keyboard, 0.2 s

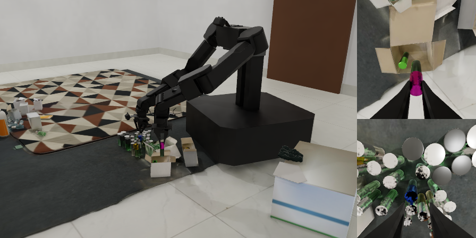R -236 770 1904, -15 99 -8, -49 -1 87, 36. L -84 701 1576, -1 100 -1, 100 1 -1, 17. Camera 879, 0 34 94, 100 0 0

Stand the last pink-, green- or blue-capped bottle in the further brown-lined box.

R> f5 L> f2 x6
